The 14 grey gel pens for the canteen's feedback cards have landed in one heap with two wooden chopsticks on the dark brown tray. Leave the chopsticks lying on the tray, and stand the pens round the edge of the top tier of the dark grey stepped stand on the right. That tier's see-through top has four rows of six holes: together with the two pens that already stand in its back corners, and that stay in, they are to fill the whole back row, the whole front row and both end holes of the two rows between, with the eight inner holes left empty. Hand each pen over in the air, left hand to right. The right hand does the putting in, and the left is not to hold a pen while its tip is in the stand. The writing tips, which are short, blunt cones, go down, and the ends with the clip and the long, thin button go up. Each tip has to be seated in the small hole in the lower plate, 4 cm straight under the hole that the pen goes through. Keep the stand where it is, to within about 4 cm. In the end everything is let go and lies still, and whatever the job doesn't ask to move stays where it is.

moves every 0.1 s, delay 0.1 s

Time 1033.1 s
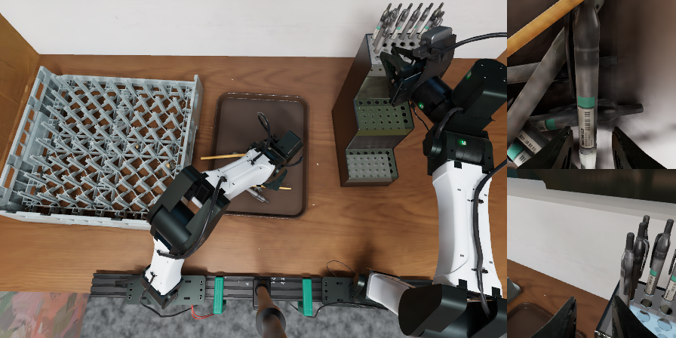C570 R557625357455515588589502545021 L500722326496597523588515455025

R502499501
R502499501
R502499501
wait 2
L500500500500500500476
L500500500500500500476
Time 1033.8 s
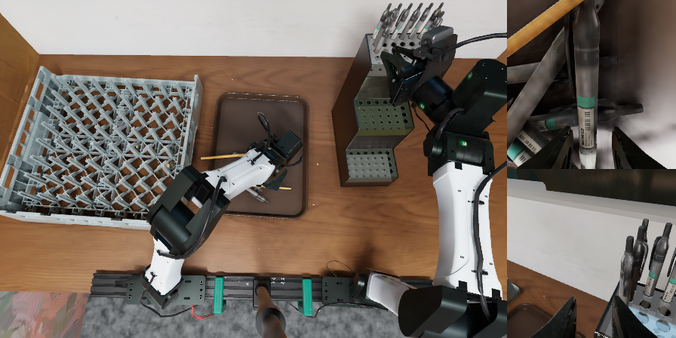C570 R557625356455515588589501545021 L500722326496597523588515455017

L500500500500500500491
L500500500500500500491
L500500500500500500491
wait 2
L504492506503500498492
L507485512506500496492
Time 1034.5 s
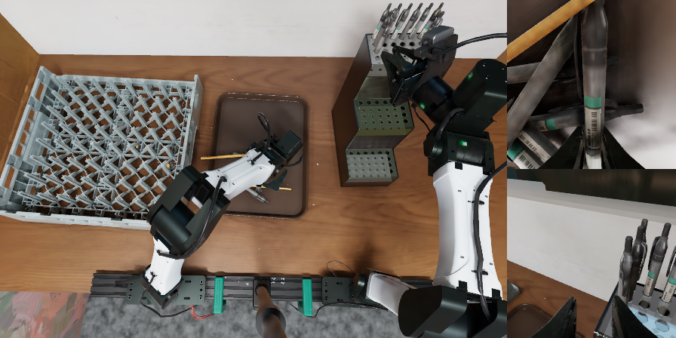C570 R558624356455515588589501545021 L500722326496597523588515455010

L513484522506501496492
L517484531506501496492
R491508492494498507500 L521489539504501497492
R482517484488497514500 L516498538
